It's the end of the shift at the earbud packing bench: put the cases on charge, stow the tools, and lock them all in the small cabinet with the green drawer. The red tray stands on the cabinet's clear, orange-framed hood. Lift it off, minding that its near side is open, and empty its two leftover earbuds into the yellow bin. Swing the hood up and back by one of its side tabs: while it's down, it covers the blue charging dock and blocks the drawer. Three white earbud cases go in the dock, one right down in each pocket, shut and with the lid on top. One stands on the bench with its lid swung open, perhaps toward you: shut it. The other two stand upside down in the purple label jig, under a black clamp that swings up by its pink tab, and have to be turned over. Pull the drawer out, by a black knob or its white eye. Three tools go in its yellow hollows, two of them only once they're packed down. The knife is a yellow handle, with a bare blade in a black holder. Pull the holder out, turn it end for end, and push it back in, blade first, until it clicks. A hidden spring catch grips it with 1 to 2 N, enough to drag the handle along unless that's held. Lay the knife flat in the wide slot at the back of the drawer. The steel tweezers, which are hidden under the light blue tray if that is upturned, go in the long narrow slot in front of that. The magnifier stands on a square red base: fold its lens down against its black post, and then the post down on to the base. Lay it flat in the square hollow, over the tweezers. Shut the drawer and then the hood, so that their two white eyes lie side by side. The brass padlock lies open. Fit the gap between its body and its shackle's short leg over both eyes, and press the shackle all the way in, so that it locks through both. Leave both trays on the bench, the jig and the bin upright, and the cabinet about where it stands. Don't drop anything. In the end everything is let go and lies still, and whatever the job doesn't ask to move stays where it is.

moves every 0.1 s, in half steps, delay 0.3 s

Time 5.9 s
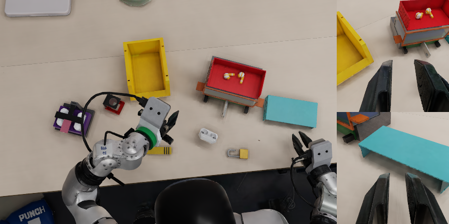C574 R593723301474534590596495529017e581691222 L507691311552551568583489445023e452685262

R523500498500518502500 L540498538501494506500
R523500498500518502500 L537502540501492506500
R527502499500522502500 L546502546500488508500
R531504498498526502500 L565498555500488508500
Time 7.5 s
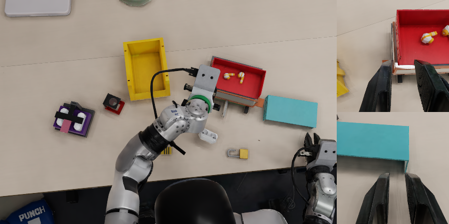C574 R605727302509537592600499490017e578694222 L529702331528565571594496467023e481679275

R511500498500510500500 L506496513505494507500
R508498500502508500500 L506492511505498505500
R507498497 L506486509507500503500
R504496499 L507480505507502503500
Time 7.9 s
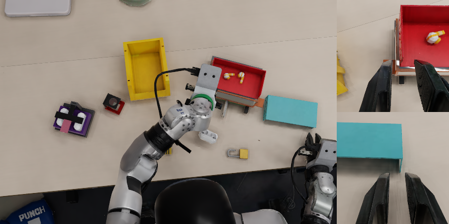C574 R607728302515538591599499484017e578695222 L528705333523567571596498471023e484678275

R505496497 L509480506507502503500
R505496497 L509480504507502503500
R502496498 L509480504507504503500
L506486503506502501500
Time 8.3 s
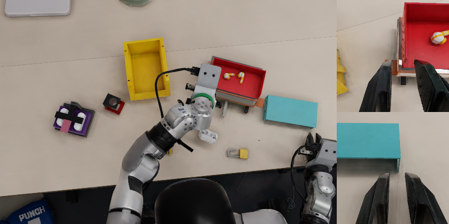C574 R607728302516537591598500483017e577695222 L528705334521567571596498473023e485678275

L504490501
L502494500
hold
hold
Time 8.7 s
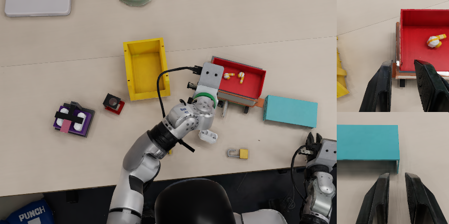C574 R607727302517537591598500482017e577695222 L529703334522566572596500471023e485677275

hold
R504506511 L500508512
R506508522 L502514523
R506510520 L500516522
R503510519 L501520518
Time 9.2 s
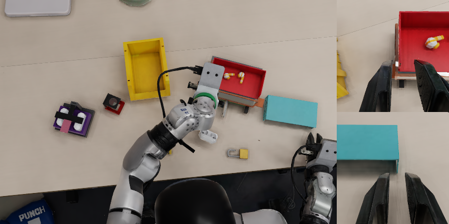C574 R607727302517537591598500482017e577696223 L529703334522565573596500472023e486677275

R501512516 L501518516
R501512516 L499518516
R500508512 L498512512
R500508512 L498512512
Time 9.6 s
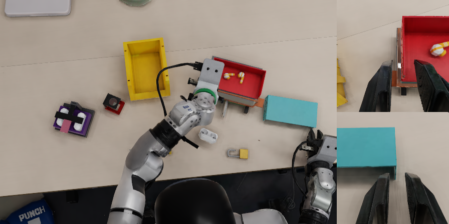C574 R609728306518536591598501480017e578697226 L530705338522565573596500472023e488675275

R499506514 L500512510
R499506516 L500516512
R497508514 L500514512
R498506512 L498510508
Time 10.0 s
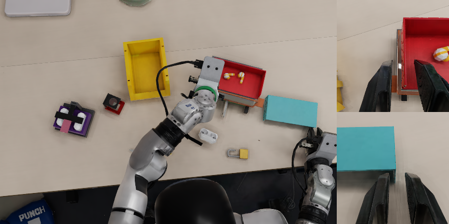C574 R609730308518537591598501480017e578697228 L530707340522565573596500472023e490673275

R497502507 L497506504
R497500506 L496504501
R495500505 L496504501
R495500505 L496504501
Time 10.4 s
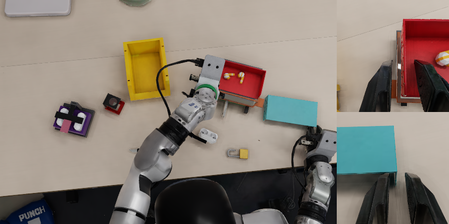C574 R610730309518537591598501480017e578698230 L531708341522565573596500472023e492672275

R495500505 L496504501
R495500503
hold
hold
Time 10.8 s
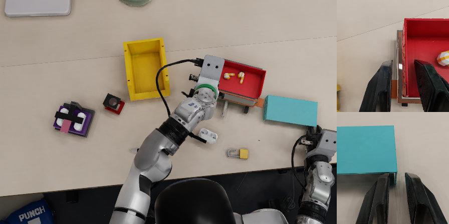C574 R609730309518537591598500481017e578698230 L531708341522565573596500472023e492672275

hold
hold
R500500500500500500483 L500500500500500500478
R500500500500500500483 L500500500500500500478
R500500500500500500495 L500500500500500500490
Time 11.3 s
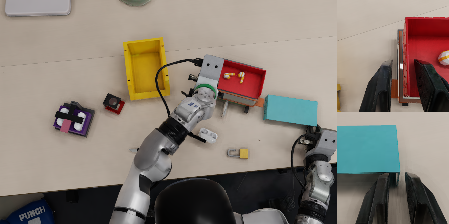C574 R609731309517537591598500481011e578698230 L530709341521565573596500472017e492672275

hold
hold
hold
R500484500 L492482498496500501499
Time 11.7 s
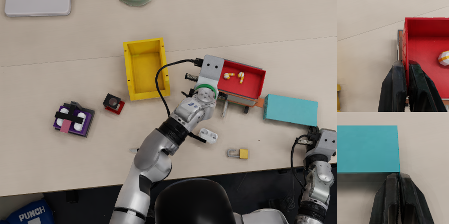C574 R609730309517537591598500481003e579697230 L530709341521565573596500472003e492672275

R500470500 L484464499493500503499
R504464513500502500498 L460468496490490500499
R509468528502506502498 L444484493490482498499
R510476531502508502498 L442492493493480497499
R511486537501512504498 L442494495495482495499
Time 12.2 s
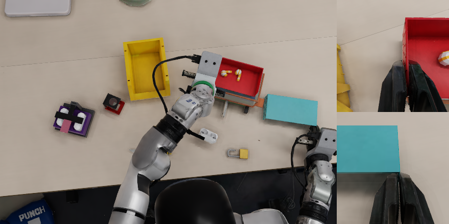C574 R609727310517538591598498483003e580697230 L526704342517567572597503474003e489671276

R516494544502514502498 L437498498497482495499
R519498550502514502498 L431500499499480496499
R514508531498510502498 L456498498499488496499
R512510531496510501498 L456496498499488494499
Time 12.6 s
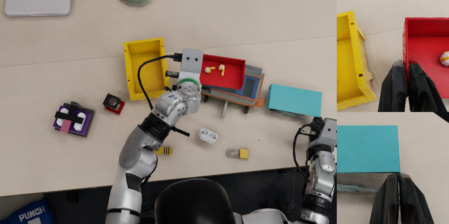C574 R610723317522536591597499477003e581696235 L512704343507569572599502489003e482673276

R513506539496512499498 L441498499499484496499
R515502550498512500498 L429502501499482496499
R512506531498510500498 L455498500499488496499
R511510527496508499498 L453500501499488496499
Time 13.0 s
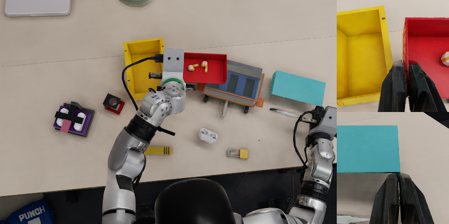C574 R612724325527536589596501471003e580697243 L500705343499569573600502500003e476675276

R510508531498508500498 L441502501499484496499
R509510536498508500498 L426504502499482494499
R508506522500506498498 L453502501499488494499
R506510513 L459504500499488494499
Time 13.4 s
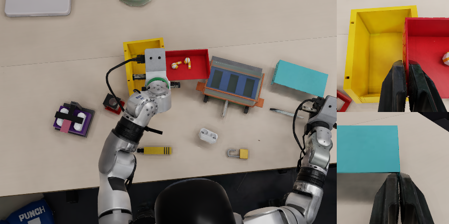C574 R614725331531538587594501466003e579697251 L488705344491569572599503510003e470677275

R502510513 L457506502499486494499
R497512514 L445508502499482496499
R496510511500500500499 L453506501501484496499e493508495
R494506509 L471504501501490496499
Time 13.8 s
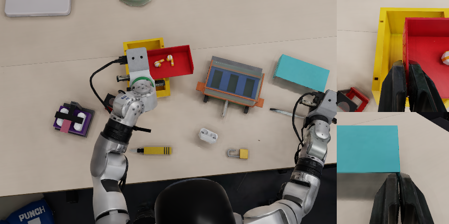C574 R616727334535538586593500462003e578696256 L478706344485569571598503519003e466677274

R494506509 L473502503500490498499
R492504509 L477502502500492498499
R492504509 L477504502500492498499
R492502509 L481500504502494498499
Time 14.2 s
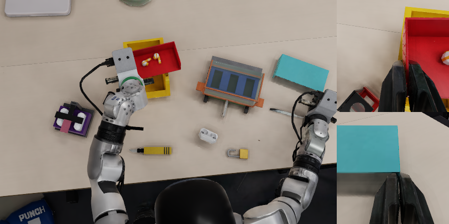C574 R617729334536539585592500461003e577696258 L472707344480570569596501526003e465678273

R492500509 L481504503500494498499
R490500508 L482504501500492498499
R490500510 L484502501500492498499
R490502510 L485502501500494498499
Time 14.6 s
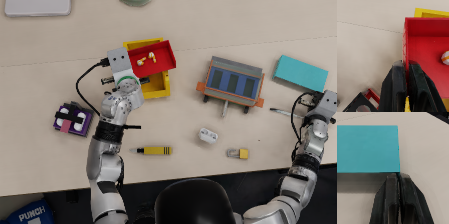C574 R617730334536539585592500461003e577696259 L468708344478570568595501530003e464678273

R490500508 L490500500
R491500506 L494498501
R490500508 L498496502
R491500506
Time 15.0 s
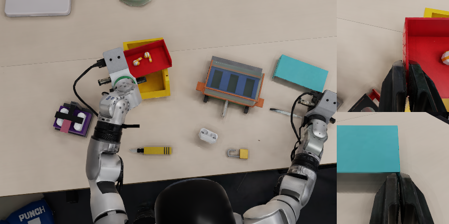C574 R617730335536538585592500461003e577696260 L466709344475570567594502533003e464678273

R493500505
R495500503 L500496502
R497500504
hold
